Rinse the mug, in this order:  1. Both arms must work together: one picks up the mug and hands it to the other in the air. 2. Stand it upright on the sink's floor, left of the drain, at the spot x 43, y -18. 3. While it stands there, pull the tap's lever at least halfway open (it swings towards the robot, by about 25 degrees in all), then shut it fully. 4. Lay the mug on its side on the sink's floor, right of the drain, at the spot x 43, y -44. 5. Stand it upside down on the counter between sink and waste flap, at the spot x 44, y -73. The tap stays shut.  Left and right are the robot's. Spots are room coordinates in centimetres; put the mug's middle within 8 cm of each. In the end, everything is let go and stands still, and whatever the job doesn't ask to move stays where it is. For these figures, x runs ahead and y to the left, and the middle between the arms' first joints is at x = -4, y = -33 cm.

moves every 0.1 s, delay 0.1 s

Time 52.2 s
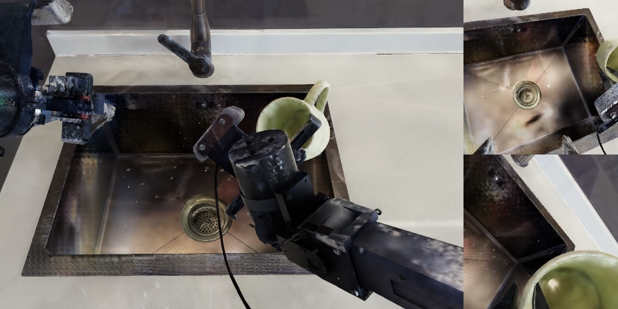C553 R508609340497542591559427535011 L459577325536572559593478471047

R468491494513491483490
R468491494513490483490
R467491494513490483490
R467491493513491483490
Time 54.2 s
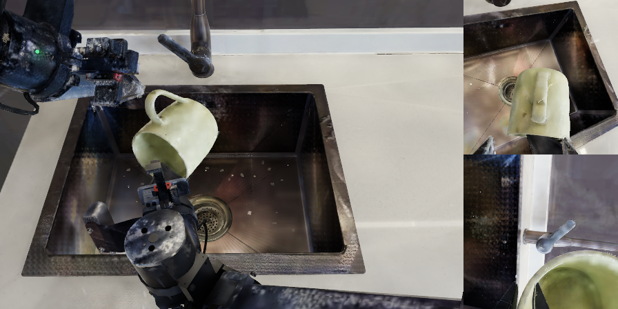C553 R473611330474519595493402518011 L467576332541578548591472468047

R499490501503500503490 L506504502496502500500
R499490501503500503490 L503504500
R499490501503500503490 L501504499
R499491501502500503490 L501503500
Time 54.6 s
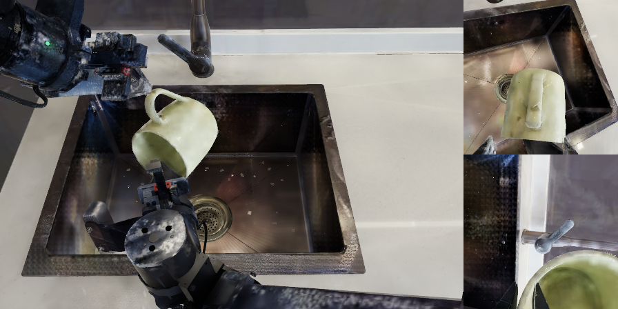C553 R473610330474518595494402517011 L468576333542579545590471468047

R500494500 L501502500
R500496500 L501502500
R500496500 L501503500
R500496500 L501503500
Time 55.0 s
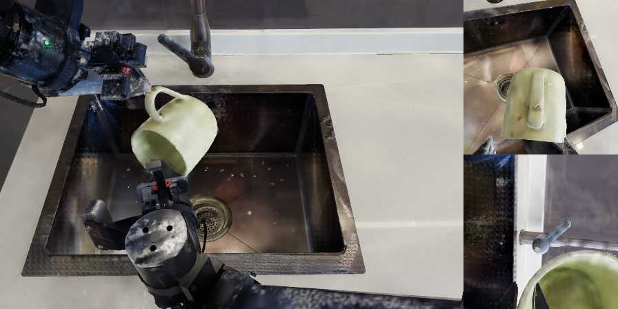C553 R473610330474517595495401516011 L468576333542579545590471468047

R500496500 L501503500
R500496500 L501503500
R500496500 L501503500
R500497500 L501503500
L501503500
L500503501
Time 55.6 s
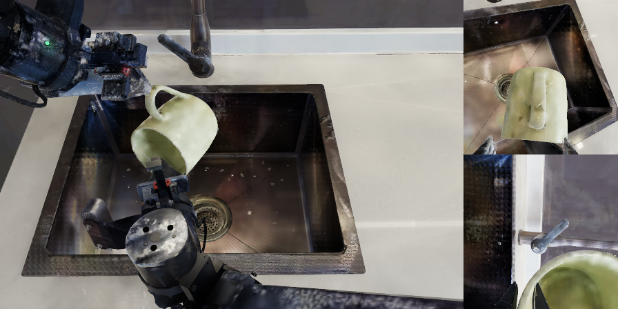C553 R473609330474516595496401515011 L468576333542579545590471468047

L500503501
L505509500504503500500
L509515499508506499500
L512515505509505499500
L513510511508504498500
L512510511506502499500
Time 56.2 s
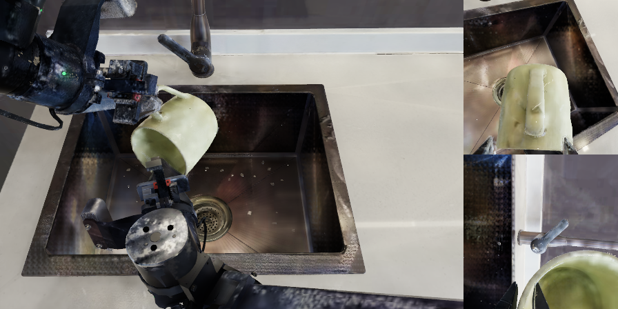C553 R473609330474516595496401515011 L471582333544577547588472462047

L509510509504502499500
L506506506
L505505505
L505506505
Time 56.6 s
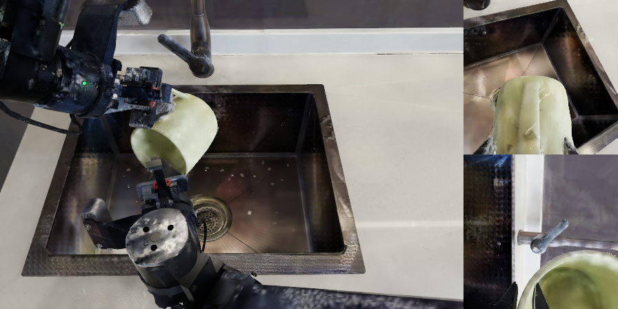C553 R473609330474516595496401515011 L474585336546574549587473460047

L505508506
L505508505
L506507505
L506507505
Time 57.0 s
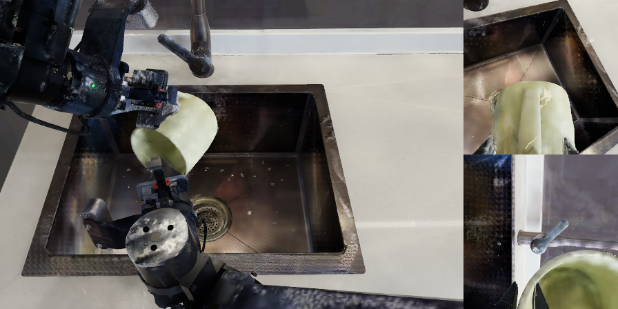C553 R473609330474516595496401515011 L475587337546574549587473459047

L504506504
L502503503
L501502502
L501502502
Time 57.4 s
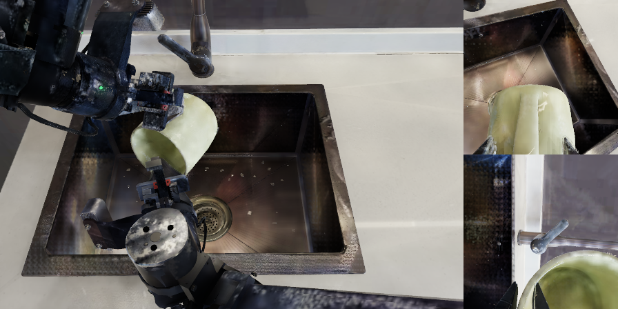C553 R473609330474516595496401515011 L476589338546574549587473459047

L501501502
L501501502
L500501501
L500501501
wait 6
L501498500500499500460
L501497500500500500460
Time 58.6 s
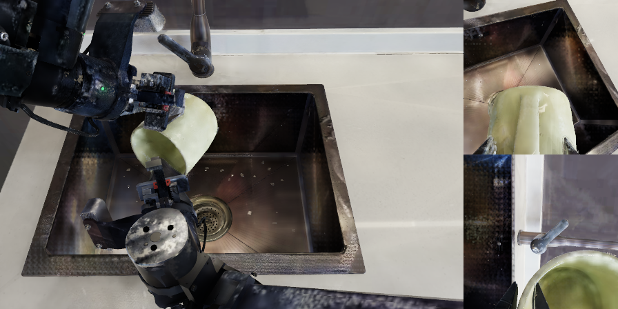C553 R473609330474516595496401515011 L476589339546574549587473459040

L500497500500500500468
L500499499499500500488
L500500499499500501489
L500500500500500501489
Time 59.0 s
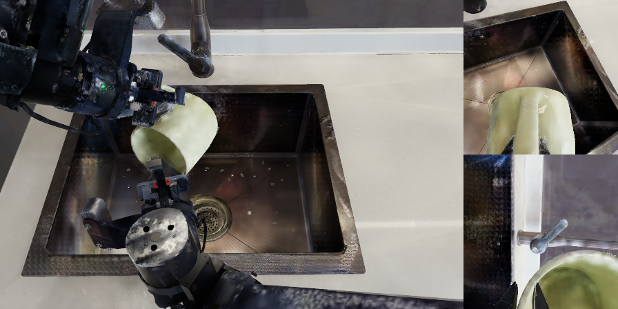C553 R473608330474516595496401515011 L476588339546574550587473459013

hold
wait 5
R500502500500501499540
R500503500500501499540
R500505500500500499540
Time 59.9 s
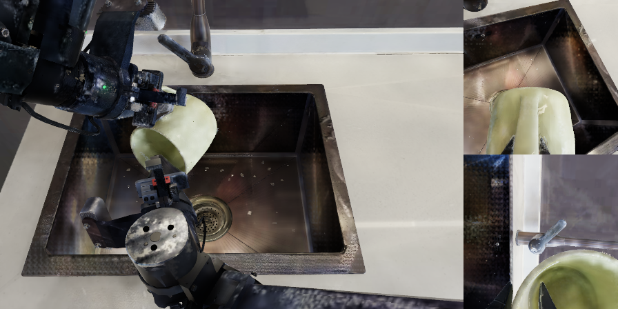C553 R473607330474515595497401514029 L476589338544575549588474460013

R501510500499500498521 L501494501
R500513500498500498507 L502494502502500497490
R501516499497500497500 L501494502
R501517499497500497500 L501494501
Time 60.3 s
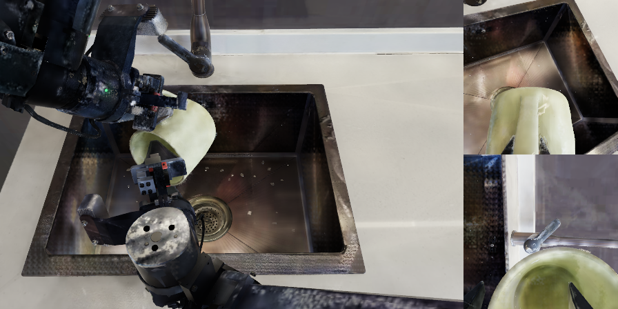C553 R473606330474513596499401513059 L476590338544576548588475460013

R501516499497500497500 L502493500
R500514491498500498500 L502493500
R500511482498500498500 L501493501
R503507471498500498500 L500496502502502499490
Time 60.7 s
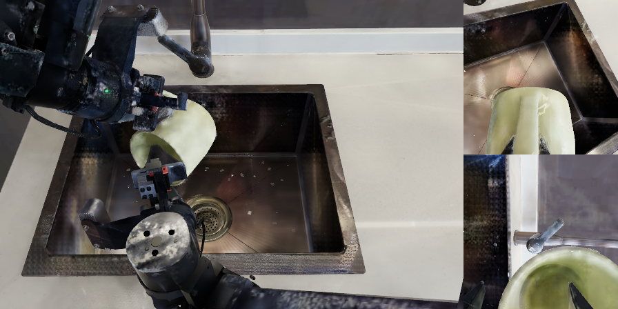C553 R473608329474513596498401513059 L476591338544576548588475460013

R507501465 L499498503502504500490
R509501467498501498500 L500500504502505501490
R516504470497501497500 L497506507501507503490
R524505472497502497500 L496511508501510505490
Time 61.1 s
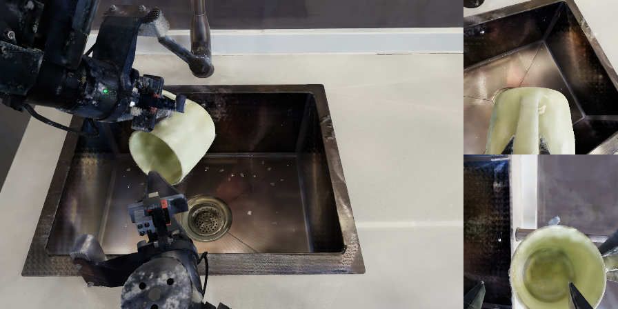C553 R476605315473513595498401513059 L475592339544576547586478455013

R527504471497502497500 L495513508502512506490
R517506481498501497500 L497507505502508503490
R518507483498501496500 L496510507502511504490
R524508480497501496500 L494516511502516507490
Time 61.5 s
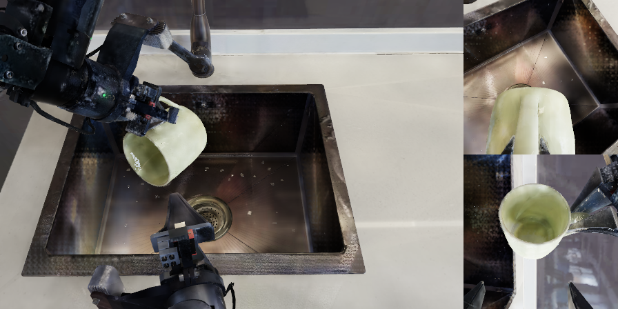C553 R483603307474514596498401513059 L473597342544579543582484445013

R519506484498501497500 L491525513502520511490
R510508493498501497500 L489527513502520512490
R504511498498501496500 L491524511502520511490
R503510498498500496500 L493522510503521511490
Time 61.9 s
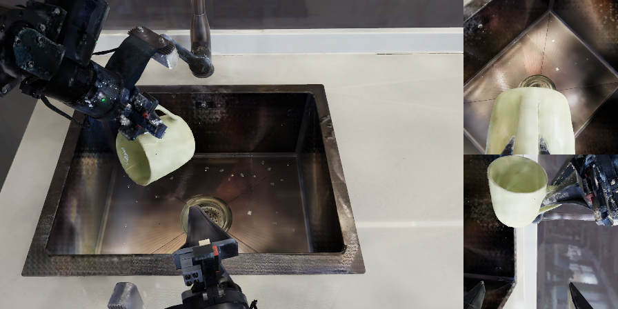C553 R488602304475514596498401514059 L469606347540585534571495429013

R502510499498500496500 L493522506502520512490
R502510499498500497500 L493522504502519513490
R501511499498500497500 L492522502502518514490
R501510499498500497500 L492522502502518515490
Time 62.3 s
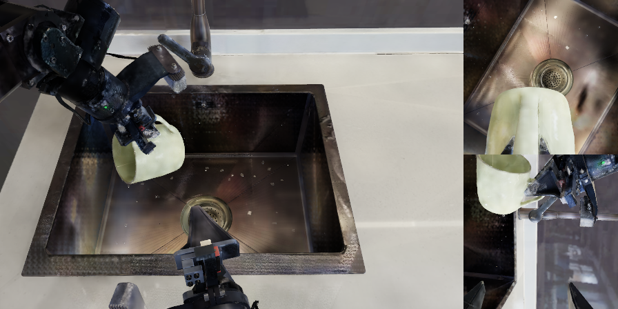C553 R488602304475514596498401514059 L467615351534590527552506415013

R501510499498500497500 L491522502501517516490
R501510499498500497500 L492522501501517516490
R501510499498500497500 L493522498501517516490
R501510499498500496500 L493522496502517516490
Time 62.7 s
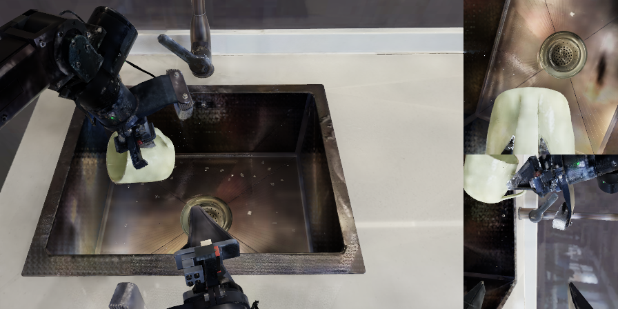C553 R488602304475514596498401514059 L464624352522595522530515406013

R501510499498500496500 L494522496502516517490
R501508499 L494524496503515517490
R501507500 L494525496503515518490
R501507500 L493524496503515518490
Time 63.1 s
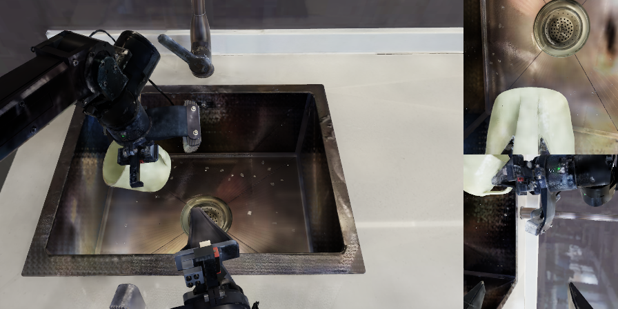C553 R489603303476515596496401514059 L463632351507597521506521402013

R501505501 L493522497503515518490
R502504503499500500500 L492523497503515519490
R507499514497500503500 L491524497503515519490
R510493524496499505500 L491523497504515519490
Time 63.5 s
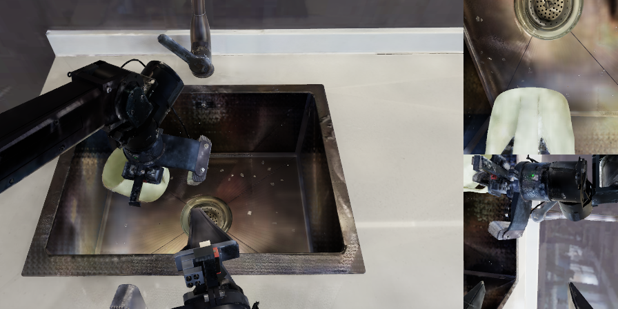C553 R489603304475516596497401515059 L463641349492597524482522404013

R513488531496499507500 L491520499504513518490
R511487531495498508500 L491516500504511517490
R510490528495498507500 L491513500503509515490
R510490528495498507500 L490513499503509515490
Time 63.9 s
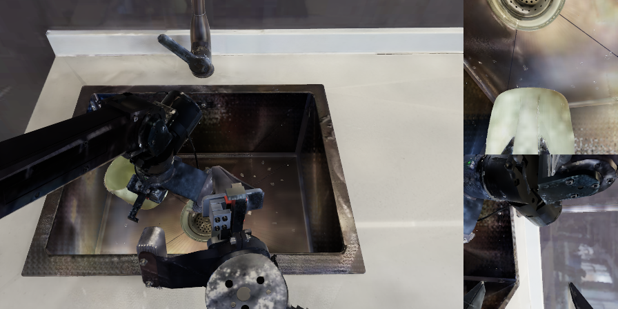C553 R494598316475518595506402520059 L463649348480594529462520409013

R511489529495498508500 L489514499503510516490
R510489528495498508500 L490514499503509515490
R509490529495498508500 L490513500504509516490
R508491531495498508500 L489513500504510517490
